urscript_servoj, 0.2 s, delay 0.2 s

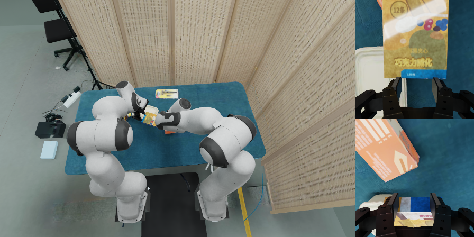R joints 26 2 9 -146 41 163 63, 428 41 156, 16 35 -93, -93 37 -2, 42. L joints 0 4 -2 -138 -17 140 77, 490 205 157, -1 -18 -98, -93 36 -6, 42. Camera -187 -4 1255, 51 -3 -86, -3 -100 2
servoj([0.4531, 0.0352, 0.1552, -2.5475, 0.7101, 2.8496, 1.1061]) # right
rq_move(128) # right
servoj([-0.0018, 0.0618, -0.0277, -2.4018, -0.2889, 2.4349, 1.3480]) # left
rq_move(128) # left

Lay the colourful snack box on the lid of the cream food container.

servoj([0.4976, 0.4078, 0.0774, -2.0633, 0.4882, 2.7423, 1.3146]) # right
rq_move(127) # right
servoj([0.0464, 0.4420, 0.0142, -1.9215, -0.2334, 2.2604, 1.3917]) # left
rq_move(127) # left
